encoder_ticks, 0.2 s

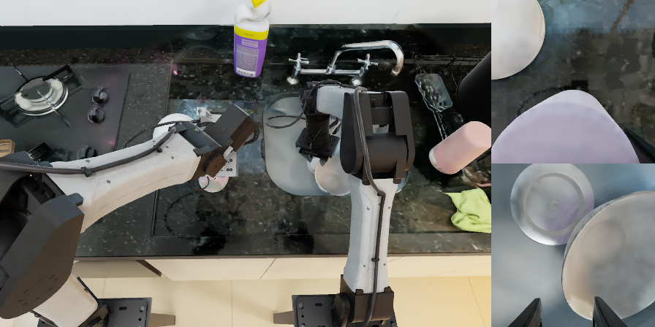R joints 3 141 96 -54 13 34, 404 -266 90, -14 -23 -96, -48 -83 27, 34. L joints -43 102 67 -35 -19 -39, 322 28 240, 46 2 -89, 1 -100 -2, 66. Camera -5 -8 870, 45 -6 -89, -2 -100 5
2083,3651,3137,1436,2196,2436,34,1562,3204,2809,1645,1833,1601,66

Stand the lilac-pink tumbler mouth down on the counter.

2083,3651,3137,1436,2196,2436,34,1563,3208,2811,1651,1838,1601,98
